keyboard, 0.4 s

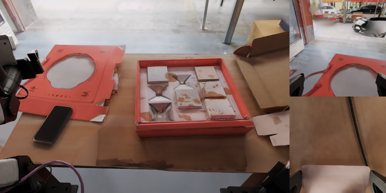R 533 507 330, -1 100 0, -9 0 -100, 80. L -401 341 512, -18 2 98, 98 -1 18, 86. Camera 579, -2 73 69, 100 3 0

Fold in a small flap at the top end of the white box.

R> a8 r78 s2 q3 l1 x5
